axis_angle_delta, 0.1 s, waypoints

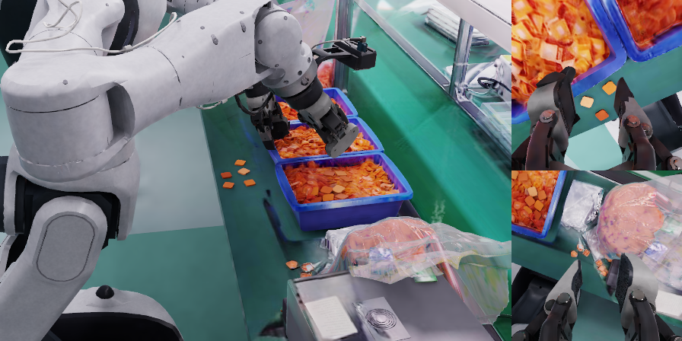R 380 -283 300, 54 21 -82, 36 -93 0, 36. L 349 93 107, 27 -15 -95, -47 -88 0, 36. Camera 107 -1176 787, 14 85 -51, 99 -16 0

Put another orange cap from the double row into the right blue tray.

right position: 0.0 -0.1 0.0; rotation: -0.94 -0.17 -0.29 0.4; gripper: 3.7
left position: -1.7 1.3 -0.2; rotation: 0.11 -0.09 -0.99 1.9; gripper: 3.7
